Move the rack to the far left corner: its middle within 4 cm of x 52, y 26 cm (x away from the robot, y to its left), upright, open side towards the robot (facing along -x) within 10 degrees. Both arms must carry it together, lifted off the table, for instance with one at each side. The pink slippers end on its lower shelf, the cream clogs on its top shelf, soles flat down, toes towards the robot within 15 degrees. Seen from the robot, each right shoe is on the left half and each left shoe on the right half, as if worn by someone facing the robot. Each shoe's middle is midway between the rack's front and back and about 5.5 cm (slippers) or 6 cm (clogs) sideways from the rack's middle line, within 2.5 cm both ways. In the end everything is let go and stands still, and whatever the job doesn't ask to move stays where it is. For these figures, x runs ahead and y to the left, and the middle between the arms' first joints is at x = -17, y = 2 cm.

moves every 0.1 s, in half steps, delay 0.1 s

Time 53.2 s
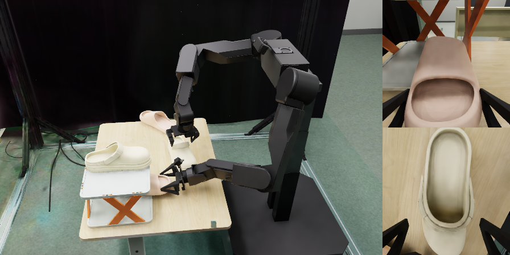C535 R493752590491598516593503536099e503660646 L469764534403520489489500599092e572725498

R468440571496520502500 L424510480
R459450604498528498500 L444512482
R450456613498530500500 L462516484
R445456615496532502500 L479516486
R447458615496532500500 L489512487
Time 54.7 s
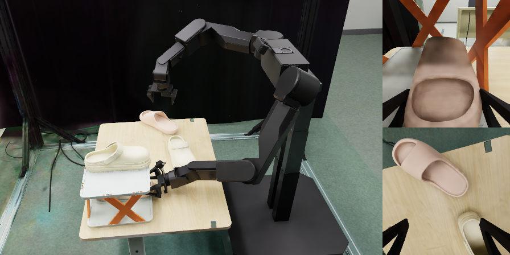C535 R468731646499598518599503487099e514643685 L452766531403520488488501599092e559723506

R498492504 L502504496
R498492504 L502504496
R497494506 L502504498
R500496504
hold
hold
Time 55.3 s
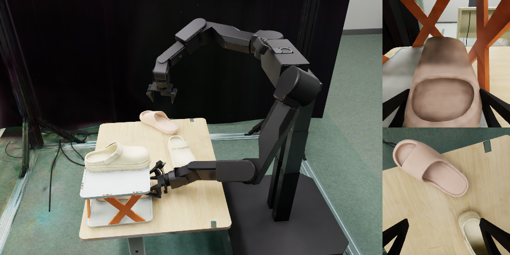C535 R468730647500598518599503485099e514643685 L452766531403520488488501599092e559723506

hold
hold
L500500500500500500514
L500500500500500500510
L500500500500500500508
hold
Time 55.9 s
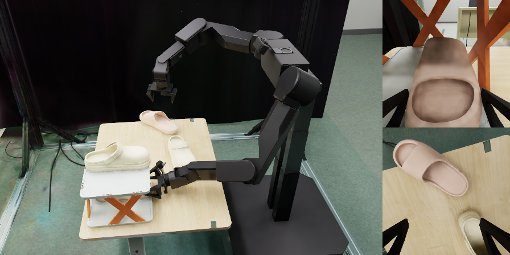C535 R468730647500598518599503485099e514643685 L452766531403520487487501599098e559723505

hold
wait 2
R500504502500506502500 L508498501
R500506504498512504500 L516498500
R501514510498528504500 L538494506
R503520510495540506500 L560496506
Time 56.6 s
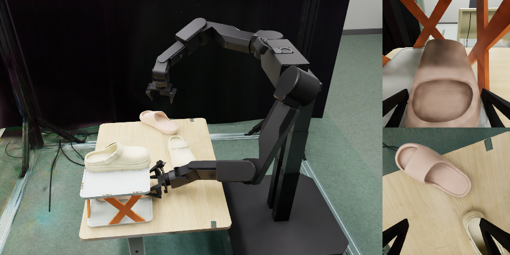C535 R466729648498598517597506476099e515643686 L453765531403519487486501599099e560723504

R505528509493548507500 L579494513500506498500
R511538511493554505500 L582484523500508498500
R511538511493556505500 L570468542495520493500
R509536509493556507500 L558464561491532487500
R507532509493554509500 L545454571488542481500
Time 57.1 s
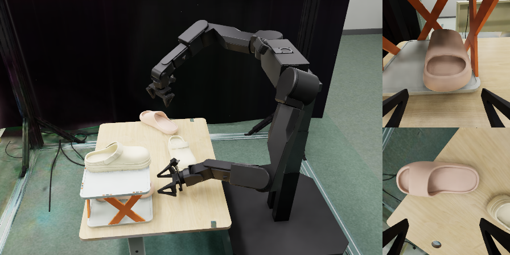C535 R464734653496599514571512430099e517647691 L470764533404526492493504600099e571723496

R507534509491554509500 L538452577483550474500
R507534509491556507500 L525440581482554476500e469442448
R505536509493556507500 L517430582484554478500e462442462
R503534508493556509500 L527446583484552476500
R503534506493556507500 L534454580482554476500
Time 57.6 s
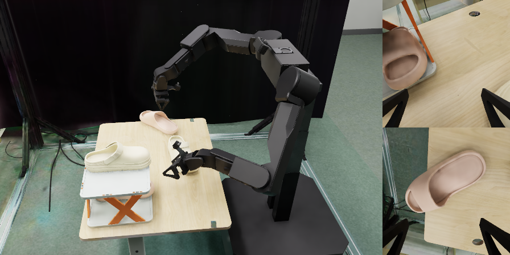C535 R463740658492599511520512403099e519654694 L480757551420554525538514591099e566711484

R503534506493556507500 L536460580485552474500
R499534506493556509500 L534462580485552474500
R497534506493556509500 L535470582485552474500
R496534504493558509500 L535476582483552474500
R496532502493552509500 L533482584484548476500
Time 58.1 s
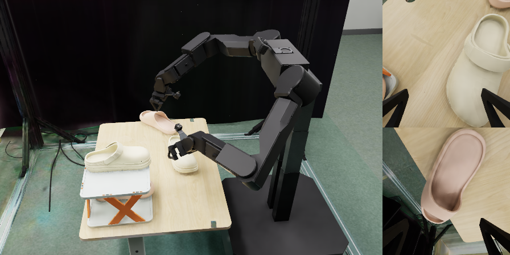C535 R462746664488599511464506407099e521664695 L491750570456578545579508561099e553699483

R498530500493546507500 L523488569486540480500e440482550
R500524498494532503500 L514496540489526487500e462492536
R499520492494518501500 L503500525493514493500
R501514492498508500500 L501498510496506498500
R503512490 L496498504
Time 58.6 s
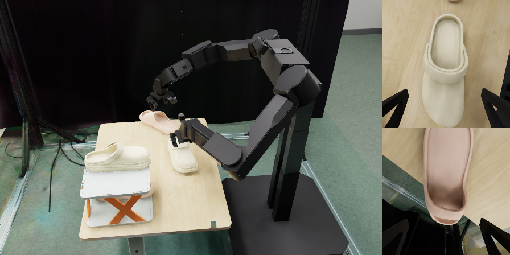C535 R461750666485598511438500422099e523674695 L496748582481586547592500538099e542695491

R505512490
R505512490
R505512490
R505512490
R505510492
R502504498
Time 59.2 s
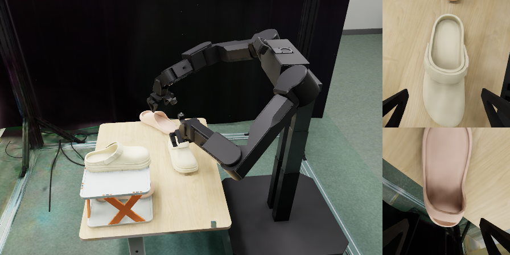C535 R461751665486598511437500422099e523675694 L496748582481587546593500538099e541695492

R500502500
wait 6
R498508502 L499510506
R498516502 L499520512
R498534504 L498540522498502498500
R497548506 L499558530
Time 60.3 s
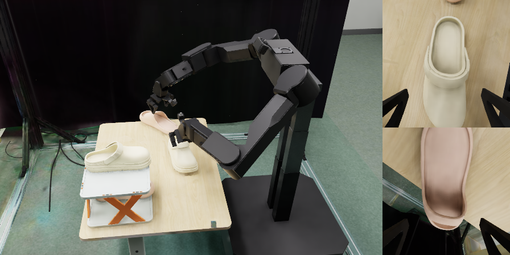C535 R461754665486598511437500422099e522676693 L495749585480586547593501537099e540695494

R497554510 L495566530
R495552511 L501570526
R493546511 L506560515
R493542511 L509546507
R495532510 L508526501
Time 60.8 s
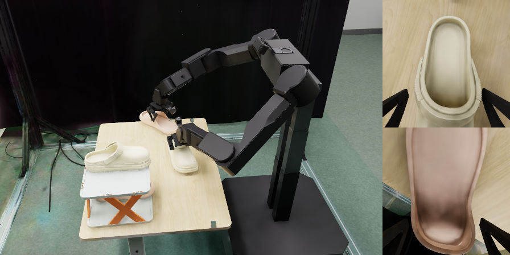C535 R460766665487599510438499422099e522682689 L492760591481586546593501537099e537699502

R497522510 L510518499
R495508508 L512514499
R495500506 L512514499
R498498504 L512512499
R498498502 L514512502
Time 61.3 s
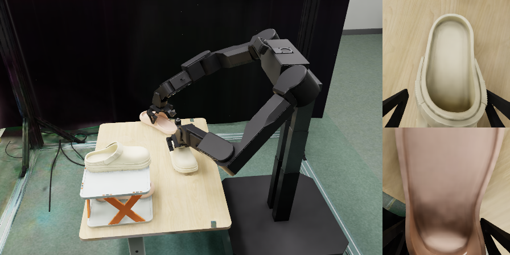C535 R459770667487599511437500422099e522685687 L492761591481587546593501537099e537700503

R498498502 L512510501
R498498500 L506506501
hold
hold
hold
R498498500500498502460 L500500500500500500460
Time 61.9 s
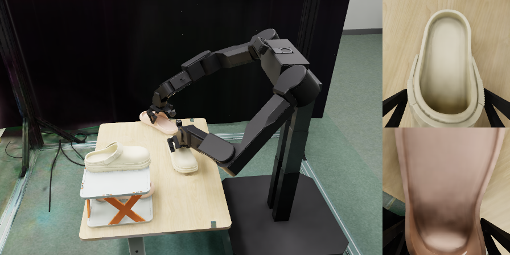C535 R459770667487599511437500422099e522685687 L493763591481587546593500537099e538701503

R500498500500500502460 L500500500500500500460
R502498502500500500460 L500500500500500500460
R502500498498500500460 L500500500500500500460
R500500500500500500460 L500500500500500500460
R500500498500500500460 L500500500500500500460
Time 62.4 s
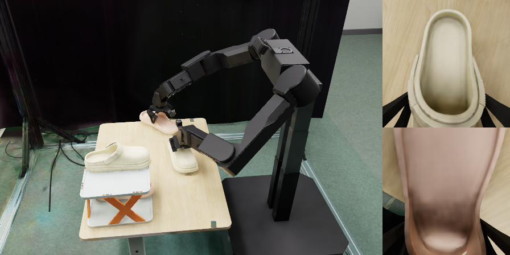C535 R459770667486598511437500422090e522685688 L493763591481587546593500537081e538701503

hold
R500492500 L500492500
R500486500 L500484500
R498470500 L500466500
R497456506 L498448500
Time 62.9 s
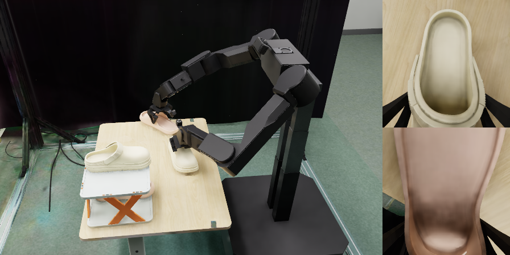C535 R460769665487599511438500422090e522685688 L494763591482588545593500537081e538701503

R491454509 L498448504
R485458504 L486452498504500504490
R494478501 L479462494503498506490
R496490502 L481470494503498506490
R495492508 L485476494
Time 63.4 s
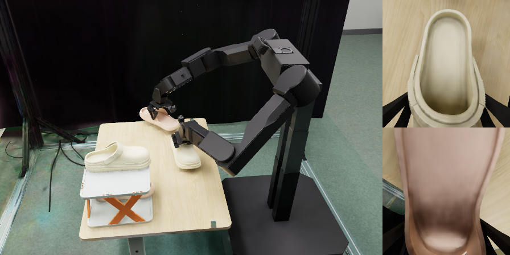C535 R460763665486599510438499422090e522682690 L496758593484588545594499535081e537700502

R495492508 L484476496
R495492508 L484476496
R495492508 L484476496
R495492508 L486482497
R497496506 L490490497
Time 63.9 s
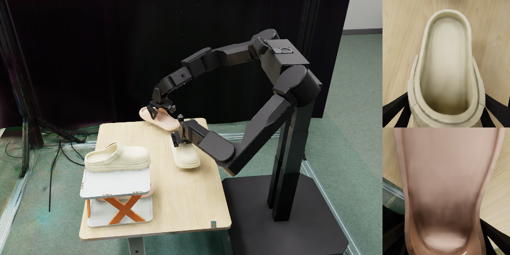C535 R459763666486598511437499422090e522681690 L495756592483587546593500536080e537699501

L498496500
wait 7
R503500492500492500490 L499490492500498500490
R508500485500484500490 L500480482500494502490
R518498466500468500490 L496452459501486506490
R523496450500452500490 L498432445501482508490
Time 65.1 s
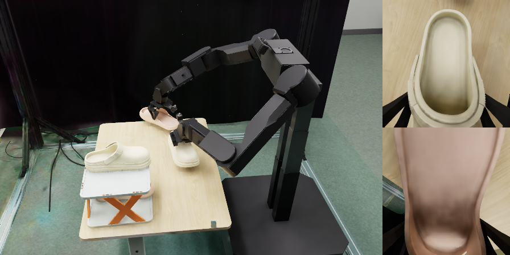C535 R461763665486599509443500418090e522680691 L494752589479587545592501540080e539697498

R531496433498438500490 L497408431503476512490
R538496426498432500490 L498398429504474515490
R542496426500430498490 L500390430504474517490
R542498424500430498490 L500390428504472517490e544482444
R540498424498432500490 L496396425504470515490e546484451
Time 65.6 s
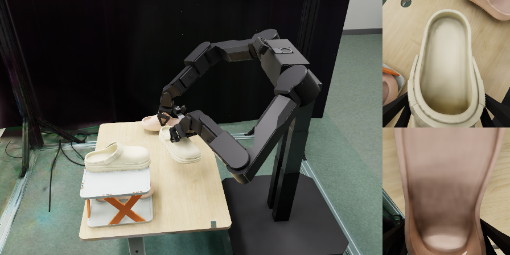C535 R469763649485599500496499400089e522675693 L491730569460584537577509563080e548691482

R542498426498432500490 L493406419507466513490
R544498430498432498490 L490426408507460509490
R542498428498432498490 L483434400510456505490
R538498426498432500490 L477446397510454501490
R541498418496432500490 L471452392510452501490
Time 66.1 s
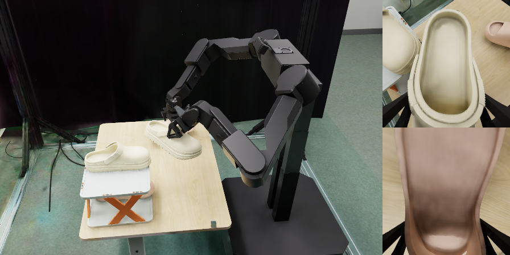C535 R479763633489599490554497416089e519671690 L486707545442578524547509588080e557685471

R542498412494430499490 L462464387507454495490
R541498416496430500490 L454476382503454490490
R539500422498432500490 L438490371502452486490
R537500421496434500490 L438502369502454480490e489454489
R532500423496434502490 L436518384502458480490e478456498
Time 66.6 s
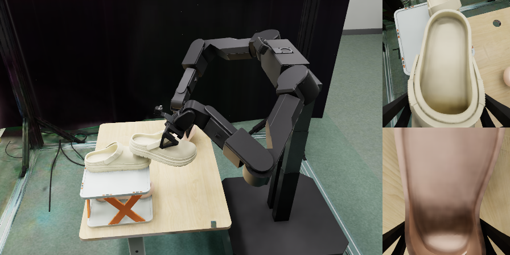C535 R491762614501598482594493466089e513669681 L477700518442582505511501599080e560680467

R528500427496434502490 L437530399496464483490
R528500427496436502490 L441566451498476486490
R526502428496438502490 L437582489499484488490
R523512440496450502490 L426576516501494492490
R513520453498462502490 L416564513e436506551
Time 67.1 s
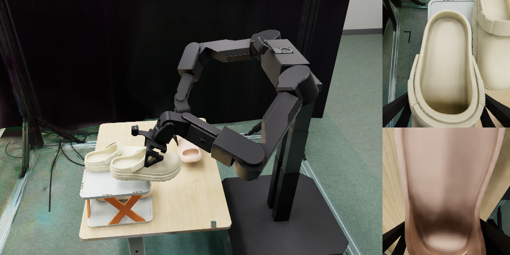C535 R500763597512597481597492524089e507667665 L461708503450586494488500599080e552675471

R507530475500478500490 L409544490498496496490e436488551
R502536486502492502490 L406526476496496496490
R502530496 L420526477498494496490
R512528497 L436532479498492496490
R511518493 L459536486498494496490
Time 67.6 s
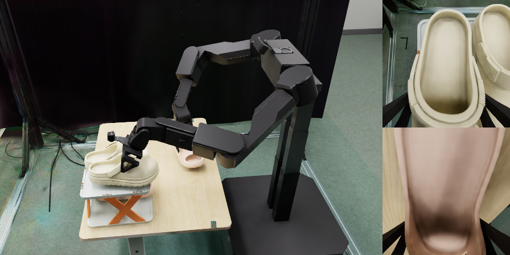C535 R500767593513598482593494536089e505669658 L440714503449586494489501599080e539674483

R507510491 L477538489499496494490
R509508491 L489528493
R509508491 L492520497
R509508491 L496510502
R509508491 L497508506
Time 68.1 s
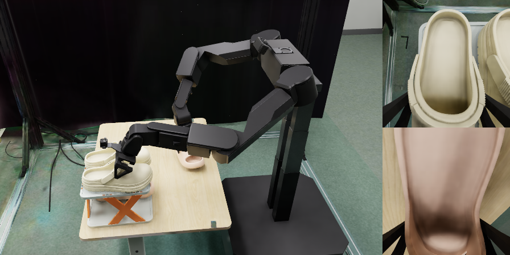C535 R500768593513598483593494536089e505670657 L435719500451587493487501599080e534674487

R509508493 L497508508
R504504496 L497508508
L497508508
L500506504
hold
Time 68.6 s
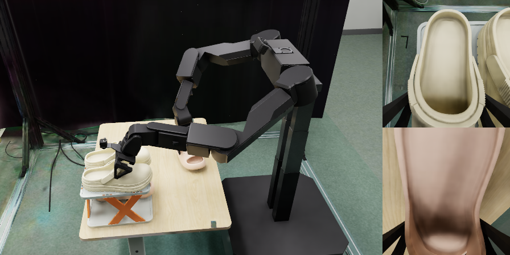C535 R501769592514598483593494537089e505671656 L435719501452587493487501599080e534674488

hold
hold
R500500500500500500514 L500502500500500500521
R500500500500500500511 L500502500500500500521
R500500500500500500510 L500502500500500500518
hold
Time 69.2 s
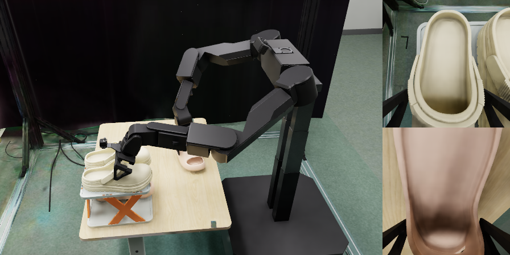C535 R501769592514598483593494537097e505671656 L435719501451587492487502599098e534674488

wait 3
R498492502 L504494498
R496486504 L508488497
R491462505 L519468496
R487440509 L526448499
R476418520496504502500 L540436500499502506500
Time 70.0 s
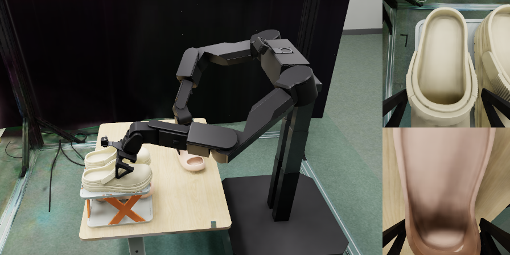C535 R502767593515598484592492538099e505669658 L437717502453588493487501599099e535673486

R466414535496508502500 L549432509499504508500
R457424560498516500500 L566456537502518514500
R450430573498522502500 L581480555504528519500
R442436592500526502500 L610514564508534523500
R437438600498528502500 L621532567509540527500
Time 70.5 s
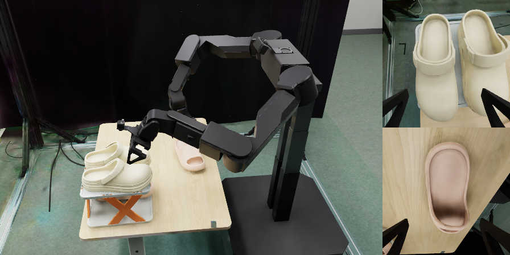C535 R493750606513598482596492527099e507657670 L450705508442581500498499600099e547674475

R431440601498532502500 L625538572511542527500
R426440605498534502500 L617534571511542529500
R422440608500532504500 L611546572515542530500e606550471
R422440608500534504500 L607562568517538528500e601548479
R429446597500532504500e531478548 L600578563517536526500
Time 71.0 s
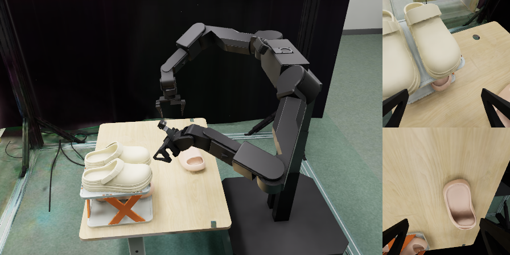C535 R479738630509597479600491504099e514648686 L476715527427559534536492593099e572687464

R438452590500528504500e526484539 L596578561515538528500
R455464560498522504500 L587588552514536522500
R467472541500514504500 L585604549511536513500
R482478516498506502500 L570620540505534509500
R489482509 L560626539506534505500
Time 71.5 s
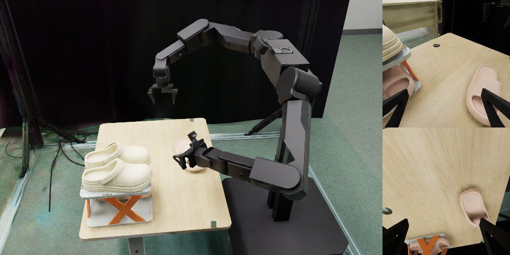C535 R469732645505598479599493488099e518645692 L497731544433531568570495571099e584695464

R493486505 L553628546506534505500e490558539
R496486504 L556630544504536504500e483560544
R494486503 L550620536504530500500
R496486504 L541608527500526500500
R495490506 L526572517498518502500
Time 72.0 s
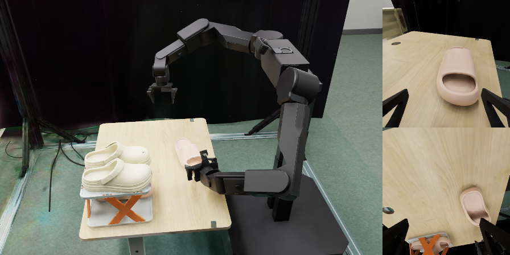C535 R468731645504598479599493488099e518645692 L511758558459521589591500542099e580706472

R500496504 L511546509498508500500
L500514500
L496506496
L500502496
L500502498
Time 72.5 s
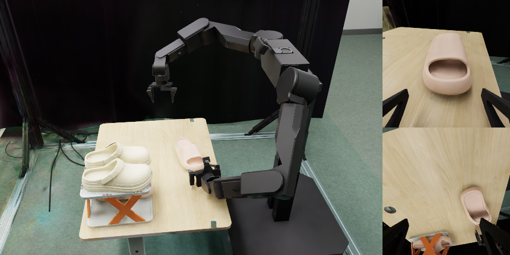C535 R468730646504598478599493487099e518645693 L514766560464521591593500537099e577710477

hold
L497504508
L494506517
L487508543500498500500
L484512559
L485510565
L482512556
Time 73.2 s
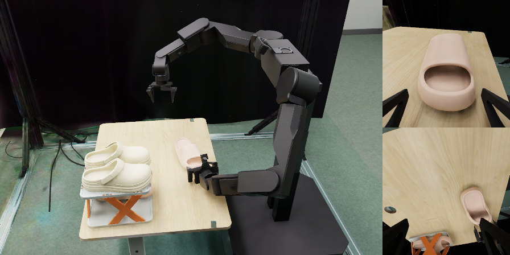C535 R468730646504598478599493487099e518645693 L512768568464521591593500537099e575713481

L482510536
L486508521
L493506507
L498506500
hold
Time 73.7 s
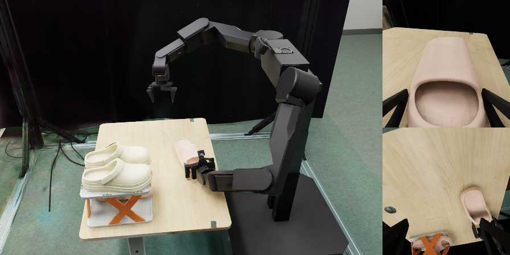C535 R468730646504598478599493487099e518645693 L509770576464521591593500537099e572717487

hold
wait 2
L500500500500498500460
L500500500500498500460
L502500500500500500460
L502500500500500500460
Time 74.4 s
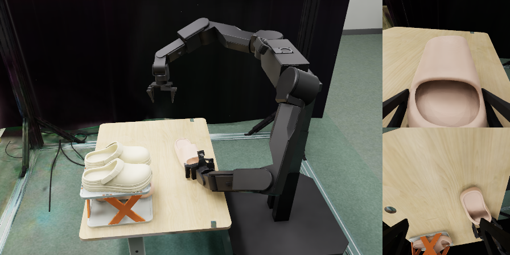C535 R468730646504598478599493487099e518645693 L508770575463521590593500538095e572717487

L502500500500500500460
L502500500500500500460
L502494500
L502488500
L500472498
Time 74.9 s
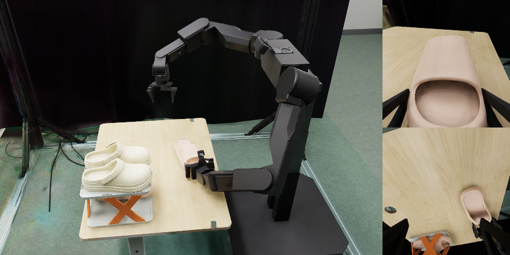C535 R468730646504598478599493487099e518645693 L509770576463522590593500538094e572717487

L500456500
L502458496
L498464496
L496478498
L496484498
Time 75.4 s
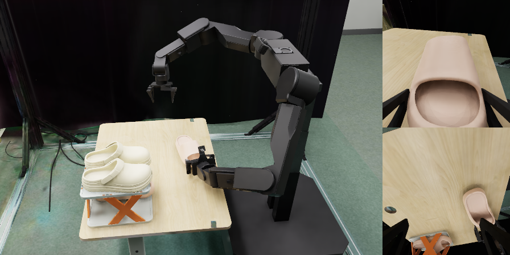C535 R468730646504598478599493487099e518645693 L510765577464523591593500537094e572716485

L496488496
L496488496
L498492496
L498496498
hold
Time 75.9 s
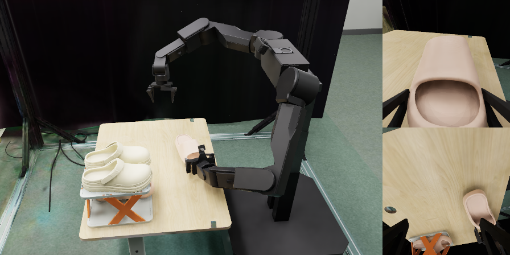C535 R468730646504598478599493487099e518645693 L509763576464522591593500537094e573715484

hold
L501498488502494500490
L505496476500488500490
L516498445500472500490
L528500425500460500490
L539500404500452500490
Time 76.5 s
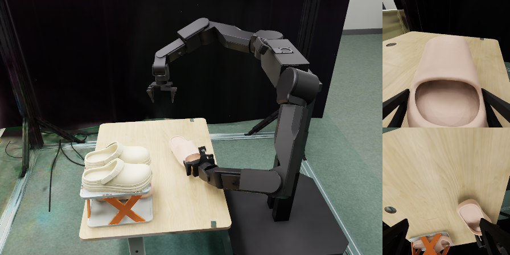C535 R468730646504598478599493487099e518645693 L508761568448520583585502552094e580714480

L535494395500444500490
L532488393502442500490
L531486399504444500490
L525480400504444500490e595498500
L519472399502444500490e588502507
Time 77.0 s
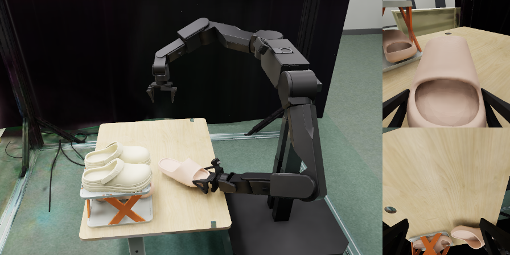C535 R468730646504598478599493487099e518645693 L513760538412520544545503589093e606712474

L513460403504442498490
L507452412504444498490
L502470442506454501490
L500500462506464501490
L490544485504478496490
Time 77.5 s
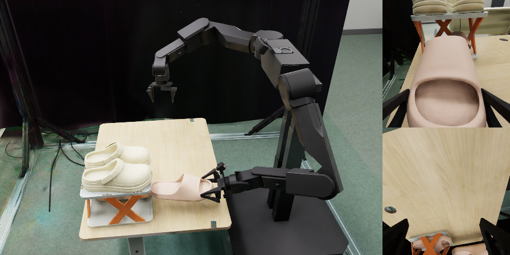C535 R468730646504598478599493487099e518645693 L514752512402520497497502600093e620713476

L480570496502488496490
L466570494500494496490
L452546497
L458520499
L472514503
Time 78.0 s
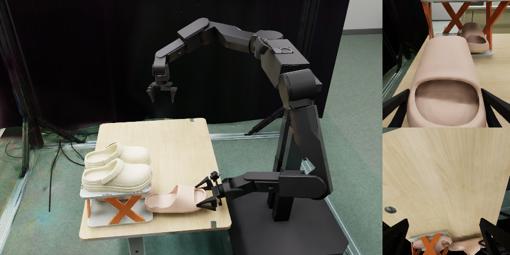C535 R468730646504598478599493487099e518645693 L508762509403521488488501599093e616721483

L487512509
L495510508e499510512
L497508508e501510512
L499508508
L500508502
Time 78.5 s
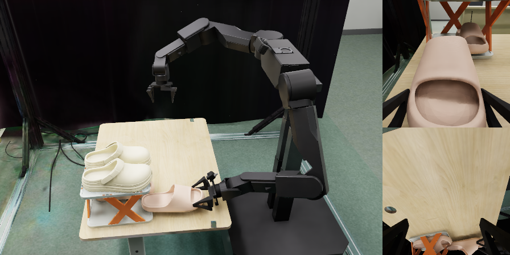C535 R468730646504598478599493487099e518645693 L506763511403522489489500599093e614722484

L500508502
L502508502
L502504504
hold
hold
